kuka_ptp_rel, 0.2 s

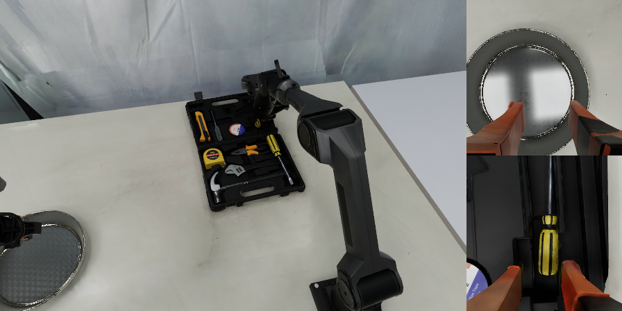R joints 4 138 -111 -2 48 6, 552 -247 44, 34 1 -94, 2 -100 0, 32. L joints 17 63 -38 -8 47 24, 224 332 175, 36 -4 -93, -10 -100 0, 40. Camera -92 -15 717, 60 -15 -78, -21 -98 2

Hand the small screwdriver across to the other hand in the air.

R: PTP_REL {A1 -0.02, A2 0.68, A3 -0.05, A4 -0.02, A5 -0.61, A6 0.02}
R: GRIP(31.7)
L: GRIP(40.4)
